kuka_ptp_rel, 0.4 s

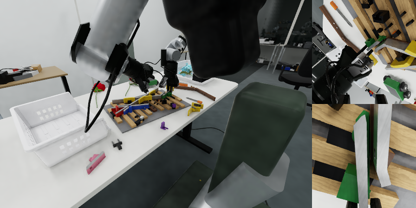R joints -72 -51 98 -85 -63 45 -124, 303 -219 43, 0 0 -100, 97 23 0, 17. L joints -33 33 -33 -94 82 55 -74, 286 -18 184, -3 -83 -56, 62 43 -66, 30. Camera -295 509 447, 62 -62 -48, -70 -71 0

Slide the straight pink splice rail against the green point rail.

R: PTP_REL {A1 -2.65, A2 -4.20, A3 -0.57, A4 -7.12, A5 -0.07, A6 2.97, A7 2.06}
R: GRIP(16.2)
L: GRIP(30.6)
